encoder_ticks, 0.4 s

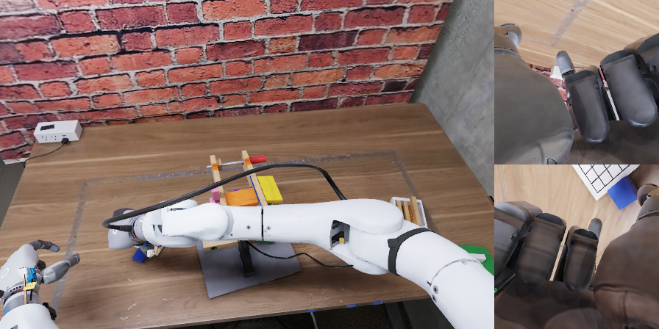R joints 6 -1 -87 -80 -54 2 38, 475 268 88, 36 -19 -91, -53 -85 -3, 46, tips -62 -138 232, -59 -195 233, -26 -147 133, -5 -150 127, 11 -158 120. L joints 95 39 -16 -140 17 53 2, 445 423 148, 40 -22 -89, 48 88 0, 41, tips -76 143 218, -75 194 218, -34 149 119, -14 153 120, 4 157 115. Camera 41 66 873, 64 -10 -76, -15 -99 0
2120,2033,1059,1133,1428,2073,2481,46,-62,-138,232,-59,-195,233,-26,-147,133,-5,-150,127,11,-158,120,3124,2490,1861,455,2247,2650,2072,41,-76,143,218,-75,194,218,-34,149,119,-14,153,120,4,157,115

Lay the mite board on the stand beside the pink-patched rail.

2111,2080,1027,1205,1403,2078,2454,47,-62,-138,232,-59,-195,233,-26,-147,132,-5,-150,127,11,-158,120,3124,2490,1861,455,2247,2650,2072,44,-76,143,218,-75,193,218,-34,149,120,-14,153,120,4,157,115
